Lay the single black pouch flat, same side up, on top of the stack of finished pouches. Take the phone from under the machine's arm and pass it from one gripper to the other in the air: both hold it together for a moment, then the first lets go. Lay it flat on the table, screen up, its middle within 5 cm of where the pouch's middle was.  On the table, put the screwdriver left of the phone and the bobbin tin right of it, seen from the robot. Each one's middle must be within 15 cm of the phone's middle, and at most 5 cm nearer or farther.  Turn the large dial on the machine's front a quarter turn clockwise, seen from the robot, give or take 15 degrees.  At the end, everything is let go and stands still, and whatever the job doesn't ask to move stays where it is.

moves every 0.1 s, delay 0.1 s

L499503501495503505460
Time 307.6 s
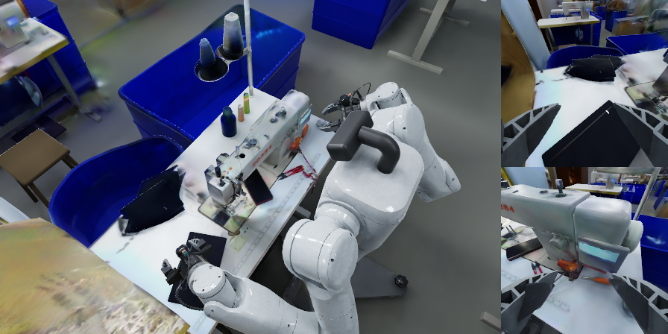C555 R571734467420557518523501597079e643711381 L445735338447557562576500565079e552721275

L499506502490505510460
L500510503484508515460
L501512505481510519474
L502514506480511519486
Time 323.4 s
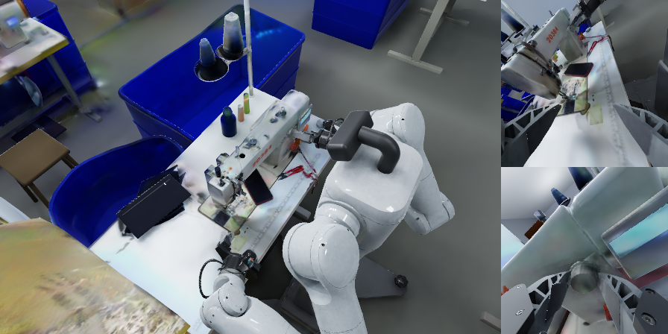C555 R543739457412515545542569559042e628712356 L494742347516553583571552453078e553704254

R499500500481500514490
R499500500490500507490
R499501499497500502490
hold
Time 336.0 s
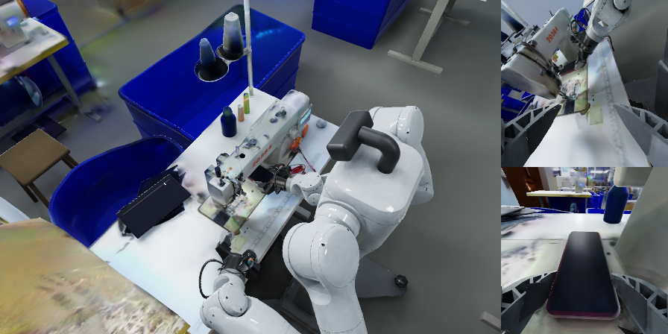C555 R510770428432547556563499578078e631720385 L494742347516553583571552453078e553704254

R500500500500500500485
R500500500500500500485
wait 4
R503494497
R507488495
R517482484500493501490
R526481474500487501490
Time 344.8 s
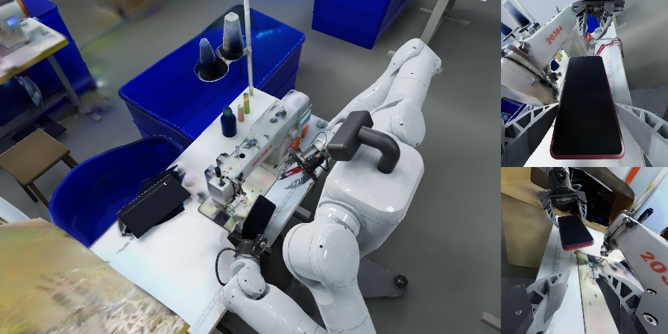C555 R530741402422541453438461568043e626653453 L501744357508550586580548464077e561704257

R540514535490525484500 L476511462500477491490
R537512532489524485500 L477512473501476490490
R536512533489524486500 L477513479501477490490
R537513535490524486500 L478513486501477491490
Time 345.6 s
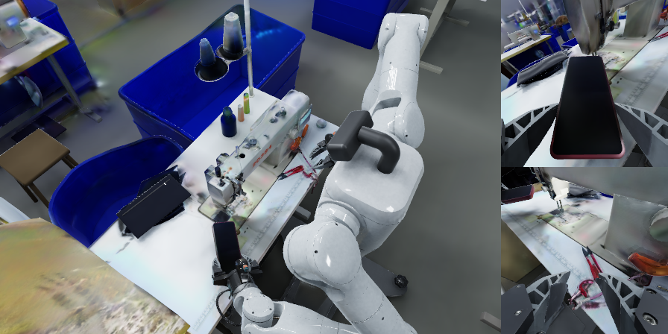C555 R561753432426567492495506600043e609631454 L482754339466552578594524525077e579701268

R527508558499505493500 L478512500502478492490
R519505563504493497500 L478511501502478492490
R513504563507483500500e517508499 L478510502502478492490
R505503561509477503500e527518500 L477511503503478492490
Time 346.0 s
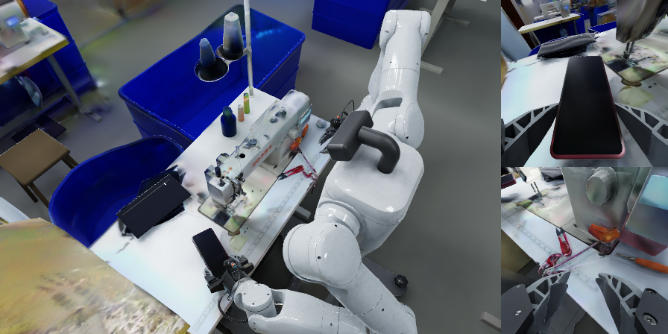C555 R572756453433573490494508599043e610630453 L472760337448557564582512556077e582706278

R497499559511474506500 L476512503503478492490
R494499558511473507500 L480514502502484494490
R494501555511473507500 L484514503502490496490
R486507549508477506500e551581488 L490514502501495498490
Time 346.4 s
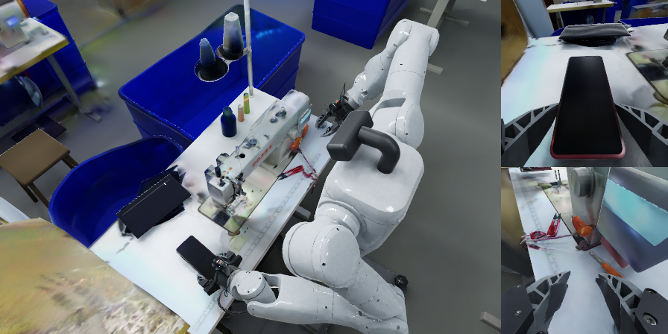C555 R573756475436571472455494589043e620641453 L464765337439561550565503576077e581712289

R478511544505481504500e480554513 L493512503e492505496
R460509535502486507500e440537524 L496509502e493503492
R452510530501486506500e406518536 L498507502
R455509519500487504500e401497539 L499503502
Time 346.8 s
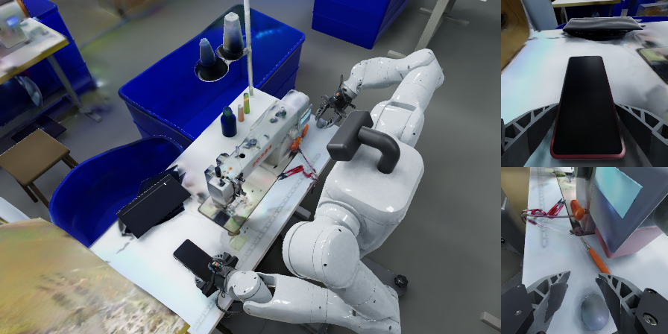C555 R575760487439572466441488580043e632663450 L461770337438562548563502578077e578714290

R459504514501488502500e403480540 L499500502
R465497514502490501500e411468537 L499499502
R475492514504492500500e421461533 L499499502
R484490514504494499500e431459528 L499499502
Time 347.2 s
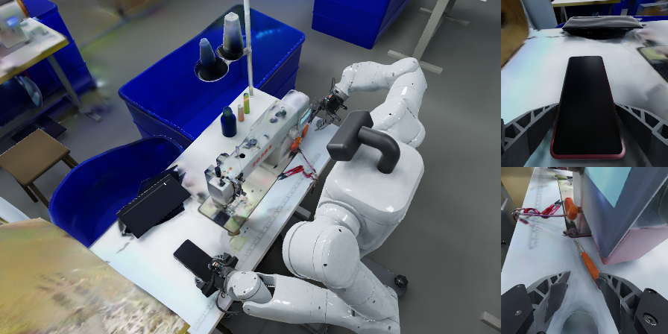C555 R567764487439569460436489576043e624671453 L461771337438562548563501578077e578714289

R491489515504496499500e441461523 L499499502
R497490515504497499500e450465519
R502489517505498498500e459469514
R507488519506499497500e471474510
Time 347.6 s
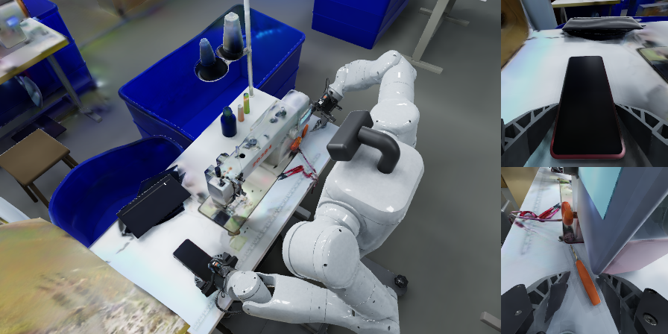C555 R562764486440567456434488574043e615667457 L461771337438561549563501578077e578714290

R508489518505500497500e483480506
R505493510503500498500
R500498501
R498500499
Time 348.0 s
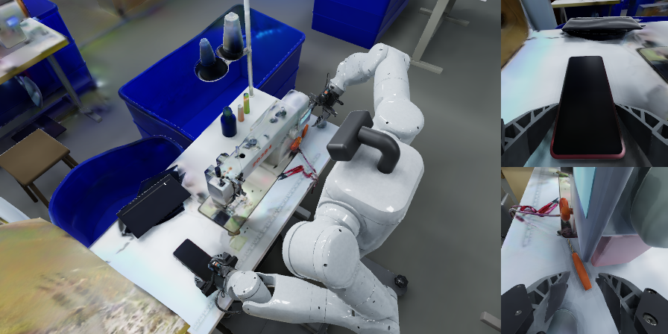C555 R565761491442571460433487573043e608661459 L461771337438561549563502578077e578714290

hold
hold
hold
hold
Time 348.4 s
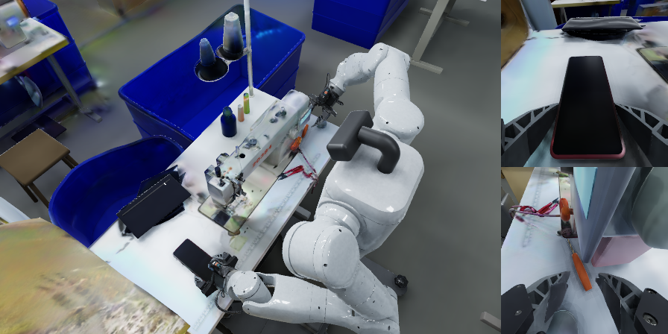C555 R565762491442571460433487573043e608661459 L461771337438561549563502578077e578714290

L500500500500500500514
hold
hold
hold
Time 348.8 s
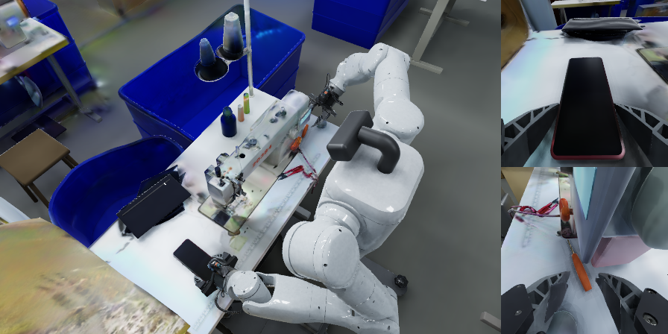C555 R564762491442571460433487573043e608661459 L461770337438561549563502578078e578714289

hold
L502494498
L504488497
L506479492
L508473488501500501500
L508469472505502505500
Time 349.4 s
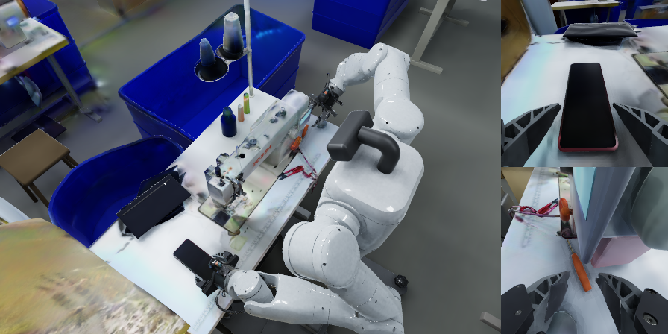C555 R564762491442571460433486573043e608661459 L462764336438561550563501577078e580712288

L509469458507503508500
L509472445506503509500
L509472446507503509500e511476479
L509474444507503509500e507480479
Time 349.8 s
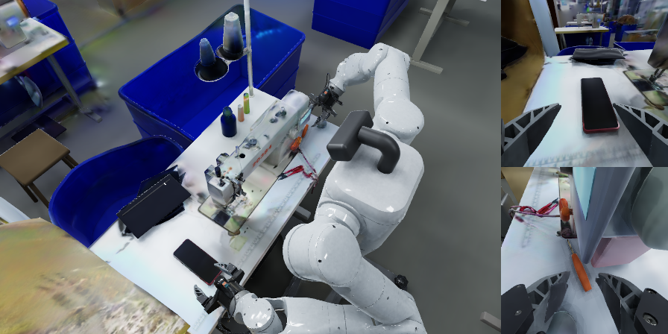C555 R564762491442571460433486573043e608661459 L466749322435545561568499573078e586704282

L509474445507504509500
L507481454505502506500
L505487465503501504500
L502494482
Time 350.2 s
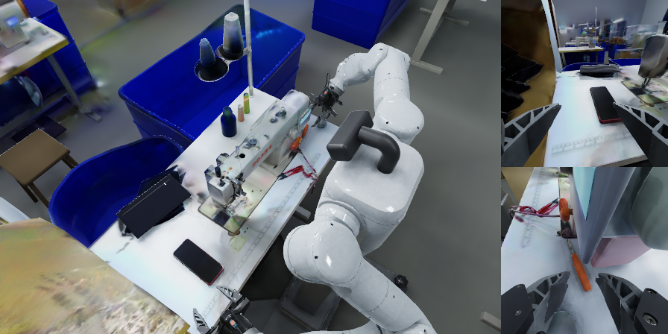C555 R564762491442571460433486573043e608661459 L469738304434530569572500570078e587698276

L500500491
L501500498
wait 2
R497504498
R495509495
